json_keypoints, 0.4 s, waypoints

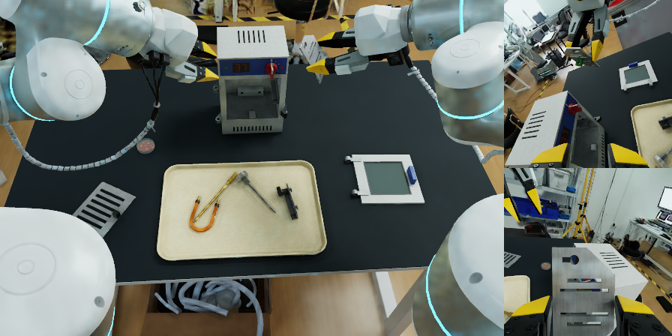R 808 -138 305, 39 81 -44, 92 -33 21, 61. L 757 77 322, 41 -65 -64, -88 -9 -47, 35. Camera 76 26 857, 62 -3 -79, -4 -100 1
{"right": {"points": [761.2, -235.5, 357.4, 771.3, -124.8, 296.8, 845.3, -151.7, 313.6]}, "left": {"points": [708.0, 155.0, 398.6, 732.8, 74.4, 308.8, 781.2, 79.4, 334.6]}}

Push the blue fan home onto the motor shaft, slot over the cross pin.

{"right": {"points": [731.7, -185.1, 268.7, 720.4, -71.9, 226.0, 754.1, -81.8, 208.6]}, "left": {"points": [707.7, 154.5, 398.8, 732.7, 73.9, 309.0, 781.4, 79.0, 335.2]}}
